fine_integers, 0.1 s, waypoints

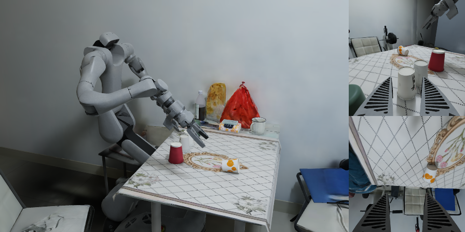R 643 -259 224, 70 7 -71, -10 99 0, 91. L 394 166 92, 70 -64 -31, -67 -74 -1, 74. Camera 1008 -1664 878, -33 88 -34, 94 35 0
64299,-25885,22378,-1200,23608,450,9099,39411,16561,9194,21003,-8238,15259,7406

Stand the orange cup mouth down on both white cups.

64931,-24736,21601,-1213,23516,488,9066,39124,16864,9634,20990,-8177,15224,7540
